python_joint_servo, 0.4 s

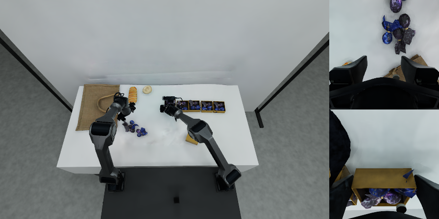R joints 32 151 -116 -29 40 58, 505 -11 24, 50 -1 -86, 3 100 1, 89. L joints -6 117 -79 5 50 -60, 406 274 116, 13 4 -99, -77 64 -8, 66. Camera -116 29 1141, 48 0 -88, 0 -100 0
right.servo_j([0.555, 2.639, -2.033, -0.503, 0.693, 1.004])
right.gripper.move(0.089)
left.servo_j([-0.113, 2.036, -1.375, 0.094, 0.872, -1.039])
left.gripper.move(0.066)

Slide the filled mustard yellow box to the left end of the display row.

right.servo_j([0.553, 2.566, -2.030, -0.465, 0.761, 0.943])
left.gripper.move(0.067)
